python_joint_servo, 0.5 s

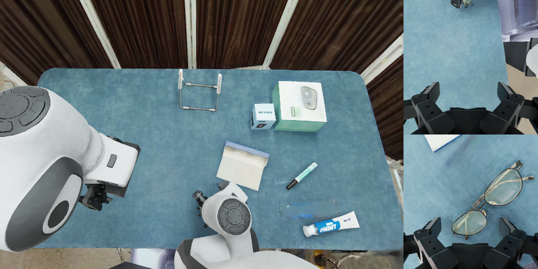R joints 28 15 12 -155 17 180 9, 337 19 22, 9 15 -98, -52 -84 -17, 85. L joints -1 -40 0 -153 1 112 44, 328 249 305, -2 0 -100, -100 -1 2, 85. Camera 264 35 853, 37 8 -93, 23 -97 1
right.servo_j([0.495, 0.265, 0.206, -2.712, 0.295, 3.138, 0.161])
right.gripper.move(0.085)
left.servo_j([-0.012, -0.703, 0.006, -2.671, 0.009, 1.948, 0.769])
left.gripper.move(0.085)

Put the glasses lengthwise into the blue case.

right.servo_j([0.488, 0.266, 0.213, -2.712, 0.294, 3.138, 0.152])
right.gripper.move(0.040)
